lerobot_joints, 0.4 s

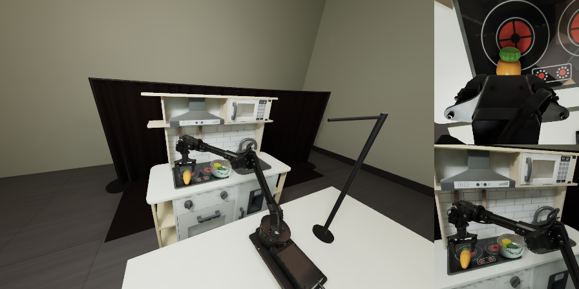R joints 37 29 -34 -3 92 49, 338 245 58, 7 -2 -100, -21 -98 0, 49. Camera -194 343 405, 84 -41 -37, -42 -91 4
{"j1.pos": 37.3, "j2.pos": 29.2, "j3.pos": -33.9, "j4.pos": -3.5, "j5.pos": 92.5, "j6.pos": 49.2, "grip.pos": 95}

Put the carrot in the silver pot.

{"j1.pos": 36.7, "j2.pos": 28.6, "j3.pos": -25.4, "j4.pos": -3.9, "j5.pos": 84.2, "j6.pos": 50.1, "grip.pos": 95}
